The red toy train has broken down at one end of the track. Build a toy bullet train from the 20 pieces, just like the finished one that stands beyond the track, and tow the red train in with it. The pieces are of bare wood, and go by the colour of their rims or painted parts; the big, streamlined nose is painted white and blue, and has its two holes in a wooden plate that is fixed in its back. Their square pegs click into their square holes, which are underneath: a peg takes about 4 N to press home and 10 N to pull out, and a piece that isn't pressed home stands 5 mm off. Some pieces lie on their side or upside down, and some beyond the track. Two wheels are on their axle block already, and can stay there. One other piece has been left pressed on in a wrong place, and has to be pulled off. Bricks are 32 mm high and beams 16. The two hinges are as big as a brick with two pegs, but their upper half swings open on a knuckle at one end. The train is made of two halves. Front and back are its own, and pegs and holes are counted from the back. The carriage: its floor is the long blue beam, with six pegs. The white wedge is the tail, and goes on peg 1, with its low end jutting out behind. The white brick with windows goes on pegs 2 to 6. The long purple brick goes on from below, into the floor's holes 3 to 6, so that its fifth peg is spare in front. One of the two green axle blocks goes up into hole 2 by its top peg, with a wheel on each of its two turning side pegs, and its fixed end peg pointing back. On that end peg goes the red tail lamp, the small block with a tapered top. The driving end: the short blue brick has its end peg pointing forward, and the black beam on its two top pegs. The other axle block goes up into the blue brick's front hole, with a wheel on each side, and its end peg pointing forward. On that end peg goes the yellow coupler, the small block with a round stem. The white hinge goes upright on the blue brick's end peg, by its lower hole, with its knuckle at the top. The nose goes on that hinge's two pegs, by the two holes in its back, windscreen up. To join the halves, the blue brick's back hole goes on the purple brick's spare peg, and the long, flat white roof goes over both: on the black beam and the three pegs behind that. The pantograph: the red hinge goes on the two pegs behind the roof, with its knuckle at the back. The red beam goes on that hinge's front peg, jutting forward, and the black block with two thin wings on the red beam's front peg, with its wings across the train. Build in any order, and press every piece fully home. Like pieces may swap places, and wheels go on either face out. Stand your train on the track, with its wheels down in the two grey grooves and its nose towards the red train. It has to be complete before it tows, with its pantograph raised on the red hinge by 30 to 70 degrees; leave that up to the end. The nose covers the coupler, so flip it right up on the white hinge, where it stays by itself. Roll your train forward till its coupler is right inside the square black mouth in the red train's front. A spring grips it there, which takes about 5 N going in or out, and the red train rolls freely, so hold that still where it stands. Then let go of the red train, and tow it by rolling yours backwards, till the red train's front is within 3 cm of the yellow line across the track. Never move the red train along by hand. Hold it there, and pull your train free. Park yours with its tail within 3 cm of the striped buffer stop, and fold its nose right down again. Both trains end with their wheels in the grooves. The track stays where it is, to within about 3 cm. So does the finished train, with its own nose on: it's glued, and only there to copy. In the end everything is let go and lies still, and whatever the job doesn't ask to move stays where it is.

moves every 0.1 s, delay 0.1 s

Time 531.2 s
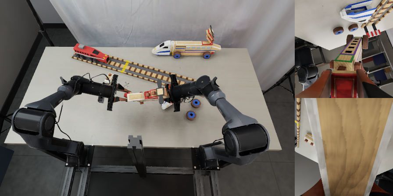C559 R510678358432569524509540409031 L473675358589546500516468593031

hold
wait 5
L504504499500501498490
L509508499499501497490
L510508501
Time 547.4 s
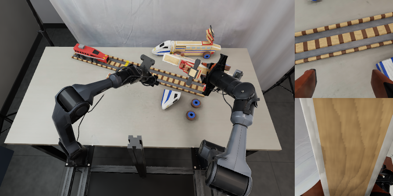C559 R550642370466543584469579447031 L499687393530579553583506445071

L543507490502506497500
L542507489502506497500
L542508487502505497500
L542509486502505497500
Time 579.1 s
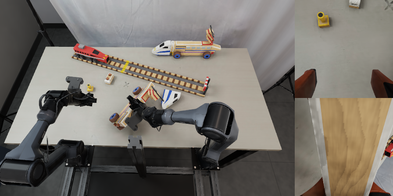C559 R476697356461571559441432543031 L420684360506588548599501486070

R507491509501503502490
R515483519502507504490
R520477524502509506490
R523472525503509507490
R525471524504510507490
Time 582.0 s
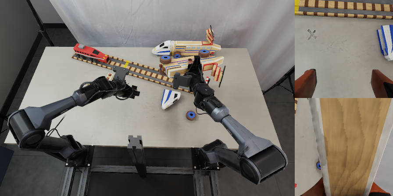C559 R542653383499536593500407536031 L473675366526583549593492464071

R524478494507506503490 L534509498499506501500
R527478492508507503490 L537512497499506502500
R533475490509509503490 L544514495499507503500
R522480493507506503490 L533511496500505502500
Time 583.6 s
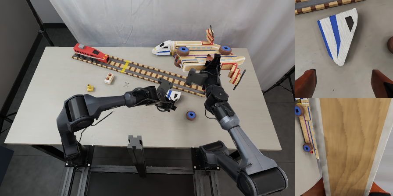C559 R558642379512525596510403524031 L517693358528589537581499442071

L529513490501506502500
L533514490501506501500
L539517488501507501500
L529513489501506501500
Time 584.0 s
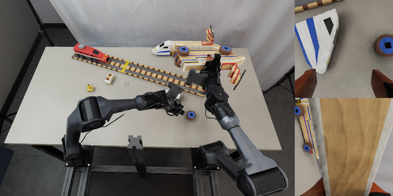C559 R558642379513525596510403523031 L525697356529589536579499438071

L529513488501507501500
L531513487502507500500
L534513486502507500500
L530513486501506500500
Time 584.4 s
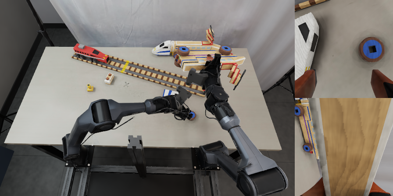C559 R558642379513525596510403523031 L536702352531589534574500433071

L524512490501505500500
L519511494501504500500
L516511495501503500500
L514509495
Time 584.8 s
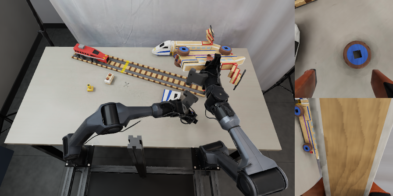C559 R558642379513524596510403523031 L543706350533588534571500430071

L512508494
L511507494501503500500
L510506495
L511506495
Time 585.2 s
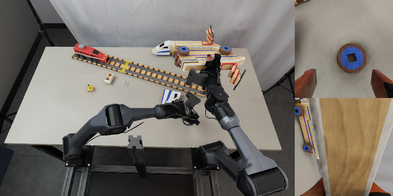C559 R558642379513524596510403523031 L546708349533588533570500429071

L511506495
L508504495
L505503495
L504501496
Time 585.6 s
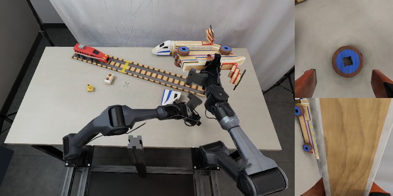C559 R558642379513524596510403523031 L548710349534588533570500429071

L503501496
L503501496
L503501496
L503501496
L502501497
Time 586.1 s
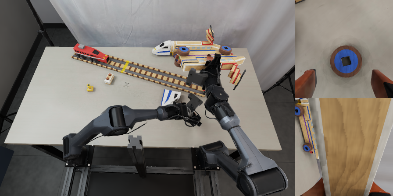C559 R558642379513524596510403523031 L549710348534588533570501428071

hold
hold
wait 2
L503507505
L505512507500501499500
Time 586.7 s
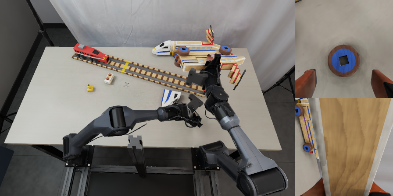C559 R558642379513525596510403523031 L549710347534588533569501428071

L506515509
L507514508
L507510509
L506505509
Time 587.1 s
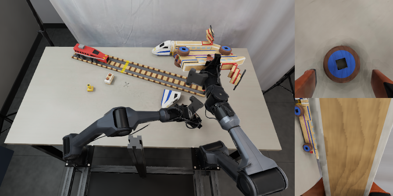C559 R558642379513525596510403523031 L551716348533588533567502426071

L505504508
L505504507
L506506507
L505505506
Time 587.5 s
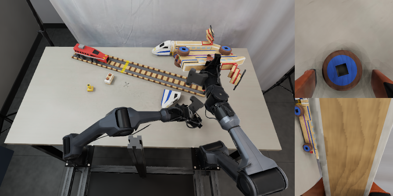C559 R558642379513525596510403523031 L552718349533588533567502426071

L504503505
L503501505
L503499505
L503499504
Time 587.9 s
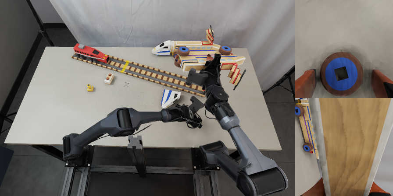C559 R558642379513525596510403523031 L552720350533588533567502426071

L502499504
L502499504
L501499503
hold
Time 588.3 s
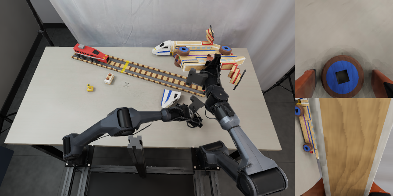C559 R558642379513525596510403523031 L553719351534588533568502426071

hold
hold
hold
hold
L499500500500500500467
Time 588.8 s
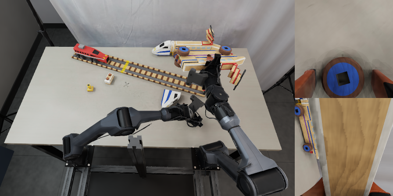C559 R558642379513525596510403523031 L553719351535588533568501426071

L499500500500500500467
L500500500500500500480
L500499500500500500487
L500499500500500500487
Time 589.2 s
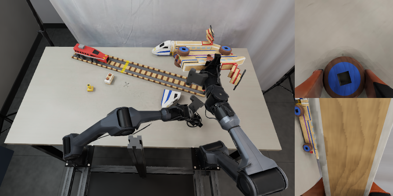C559 R558642379513525596510403523031 L553719351535588533568501426051

L500499500500500500487
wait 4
R494497504499500507490 L500488499
R488494508499501515490 L500477498
R482492512498501521490 L499470488495498494490
R480492513497501524490 L500465479490497487490
R478495513496501524490 L498469472487495483490
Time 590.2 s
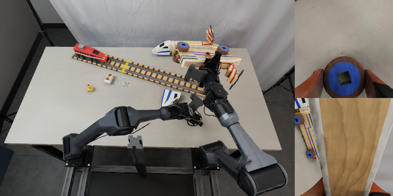C559 R555640381510526596524406523031 L552714349537588531568497427051

R477497512495501524490 L497474471486494481490
R475499512494500524490 L493478473486491481490
R474500511493500524490 L490479475486490481490
R472502510492500524490 L486478478486489481490
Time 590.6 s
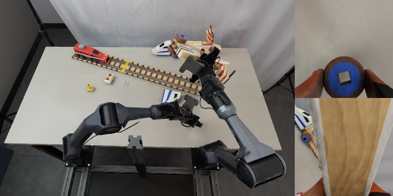C559 R549640385504533594548416527031 L549706340550584520571473434051

R470504509492500524490 L484477480487488480490
R469507508491499524490 L480478483488487481490
R468508508491499524490 L477478486488486481490
R466510507490499523490 L473480490489485482490
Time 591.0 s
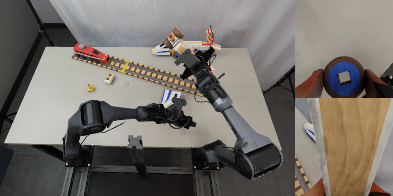C559 R541642388497541591568434532031 L541699335563576516571451450051

R465511506490499522490 L470481493490484482490
R465513504489499522490 L467483497491483483490
R465514502488500521490 L464484499491483483490
R473509502492500515490 L475488500494488488490
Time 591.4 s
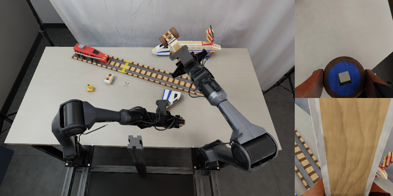C559 R534647389489549586580452537031 L531695333572567519569436467051

R474509501492500514490 L474490502496488489490
R472511500492500515490 L469491504496487489490
R475509500493499514490 L471492504497488490490
R474511499492500514490 L469493506497487490490
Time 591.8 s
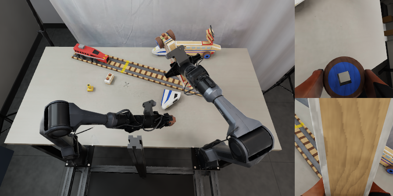C559 R526653389483558580587472539031 L519692334576559527564425484051

R473512499491500514490 L466494507497487490490
R473511499492500513490 L465495507497487490490
R473513498491501514490 L463496508498486491490
R472514497490501514490 L462496510498485491490
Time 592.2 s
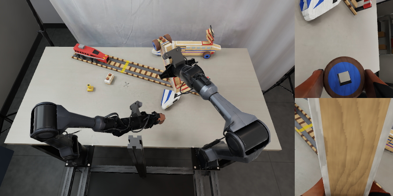C559 R521659388478563574590485540031 L508691336577554534559419494051

R473513497490501513490 L464497511499486491490
R471516495488502514490 L464498514499485491490
R469519494487503515490 L464499518498482490490
R475514496490502513490 L474498515498486492490
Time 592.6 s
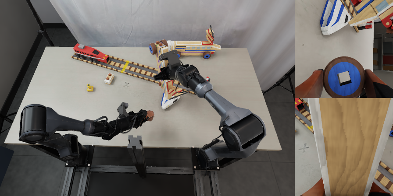C559 R514666387471570566593503537031 L494690340574547547550414507051

R474516494489503513490 L480499519498485492490
R472519492487503514490 L483500524497483492490
R469524490484505514490 L483502530497479491490
R467527488482506515490 L483506533496477491490
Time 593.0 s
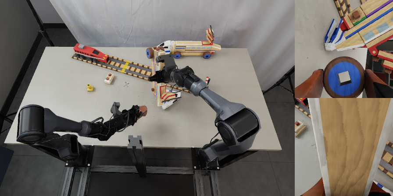C559 R507674384466575557593519532031 L488689347569542559539410518051

R476518491487504511490 L483508534496477492490
R484506496494502508490 L485507533497477492490
R491499500499501505490 L491504523498484494490
R493497501500500503490 L491503520499486494490
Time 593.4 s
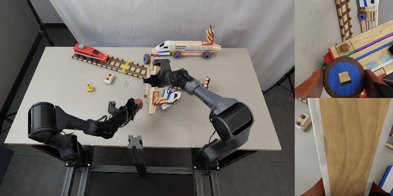C559 R501680381461579548592531524031 L482692357556541572526409531051

R494497501 L491504519500487495490
R494496501 L491504519500487495490
R494497502 L493503515500490496490
R495497502 L499503512500493497490
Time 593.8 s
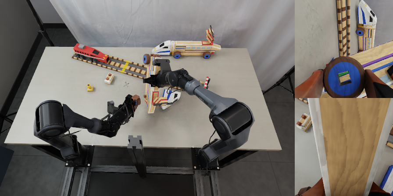C559 R501680381460578548592532523031 L480693362548539579517408535051

R497498501 L503504510501495498490
R498498501 L506504509501496499490
L506504509501496499490
L506504509501496499490
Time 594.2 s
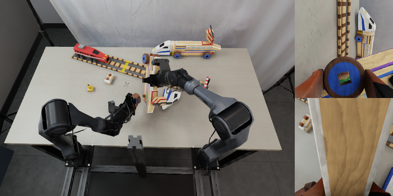C559 R500680381459578548591533524031 L479694365544538581512408537051

L506505509501496499490
L505504507501496499490
L503502505
L502501503
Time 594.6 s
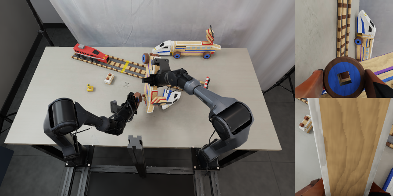C559 R500679381459578548591533524031 L481696367540538583510408537051

L502501501
L502501501
L502501501
hold
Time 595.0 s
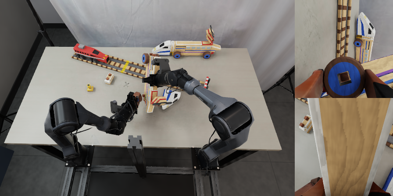C559 R500679381459578548591533524031 L481696368539538584509408537051

hold
hold
hold
hold
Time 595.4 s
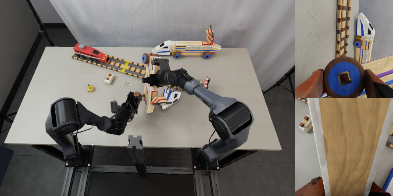C559 R500679381459578548591533524031 L481696368539537584509407537051

L504500498497501499490
L508500496495500498490
L509502497495500499490
L508502499496501500490
L507502499
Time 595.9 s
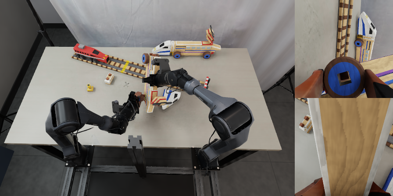C559 R500679381459578548591533524031 L483696368539539584507408540051

L506503499
L507504499
L509506500
L506505502
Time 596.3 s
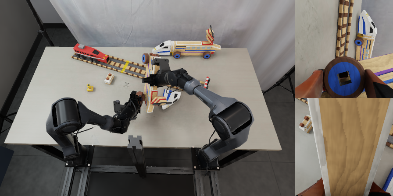C559 R500679381459578548591533524031 L485696369539539583506409540051

L502504503
L500503504
L500502505
L501501506
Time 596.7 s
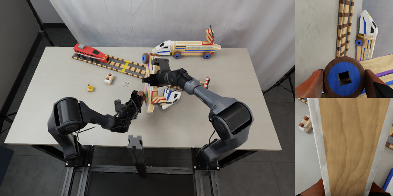C559 R500679382459577548591533524031 L485697370539540583506409541051

L501501506
L502500505
R501501498 L503501504
R501502498 L502501503
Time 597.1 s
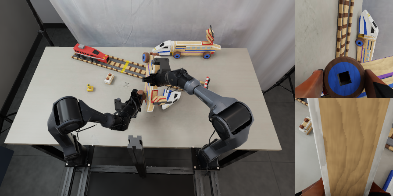C559 R500679382459577549591533524031 L486697371540540583507409541051

R500502498 L502501502
R500502497 L501502501
R500502497 L501501501
R500502497 L501501501
R500502497 L501502501
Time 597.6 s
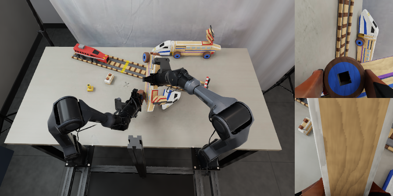C559 R500679382459577549591533524031 L486697372540540582507409541051

R500502497
R499501497
R499502497
R499501498
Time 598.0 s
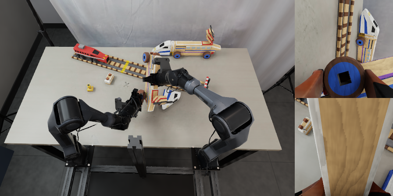C559 R500679382460577549591532524031 L486697372540541582508409541051

R499501498
R499501498
R499501498
R499501498 L502500502501502499490
L504500504501504499490
R499501498 L504499504499509499490
R498501498 L503499502497512500490
R497500497 L503499500495515500490
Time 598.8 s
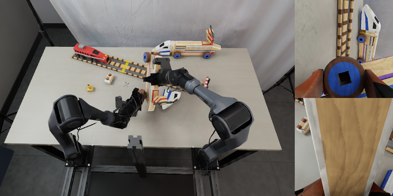C559 R501679383460577550592532524031 L487698373545541579512409541051

R497499497 L503497499494516499490
R497498497 L503497498494517498490
R497498498 L503496497495517498490
R497498498 L512500497497511497490
